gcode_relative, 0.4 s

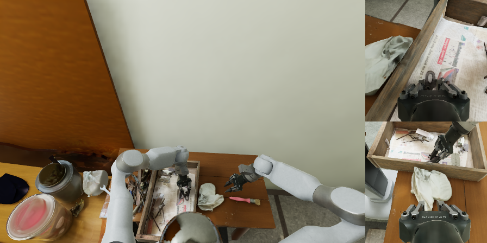R 403 -209 154, -4 48 -87, 100 8 0, 30. L 402 14 19, -47 -18 -87, -36 93 0, 28. Camera -49 13 1200, 68 4 -74, 6 -100 0

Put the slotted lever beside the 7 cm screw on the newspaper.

T1 G91 G1 X0.0 Y0.0 Z0.0 A0.0 B0.0 C0.0 S29.9
T2 G91 G1 X-5.9 Y13.1 Z23.3 A1.7 B-8.2 C-8.0 S37.1
